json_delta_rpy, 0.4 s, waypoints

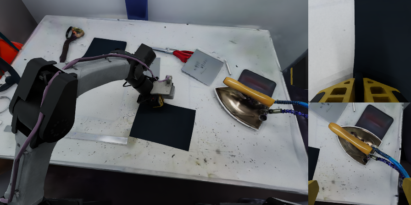R 277 -352 308, 46 1 -89, 1 -100 0, 94. L 373 -26 14, -14 -57 -81, -98 22 1, 9. Camera 51 -10 600, 48 1 -88, 2 -100 0

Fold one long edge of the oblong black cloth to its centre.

{"right": {"position": {"x": -4.3, "y": 43.6, "z": -17.7}, "rotation": {"roll": 1.2, "pitch": -1.6, "yaw": 10.3}, "grip": 0.15}, "left": {"position": {"x": 0.4, "y": 0.7, "z": 15.3}, "rotation": {"roll": 1.0, "pitch": -0.4, "yaw": 0.0}, "grip": 0.00}}
